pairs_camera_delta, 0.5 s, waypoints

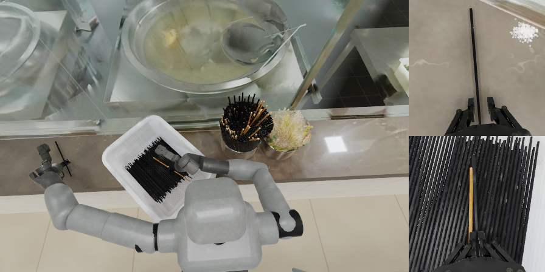R -183 160 1117, -46 14 88, 49 -78 38, 5. L -778 154 1149, -35 -5 94, 81 -52 27, 21. Camera 1112, -2 -45 -89

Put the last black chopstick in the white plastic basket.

R: position x=+0 y=-1 z=+0 rotation rx=+0.3 ry=-0.1 rz=-0.1 grip=-5 | L: position x=-2 y=+6 z=+3 rotation rx=-0.3 ry=-0.9 rz=+0.0 grip=+1
